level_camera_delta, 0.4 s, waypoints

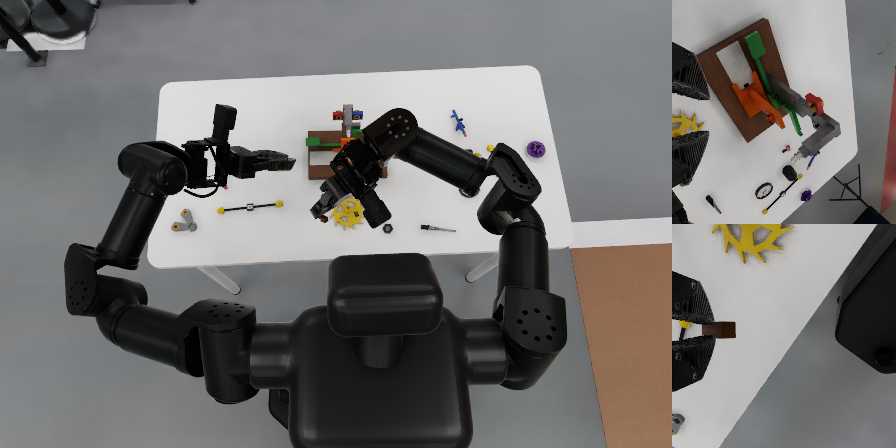R -53 1111 380, -40 90 -14, -71 -41 -57, 10. L -126 1042 497, 72 61 33, 67 -49 -56, 28. Camera 1250, -1 95 30, 100 1 0

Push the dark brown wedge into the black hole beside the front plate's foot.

R530467516469539499490 L500500500500500500499
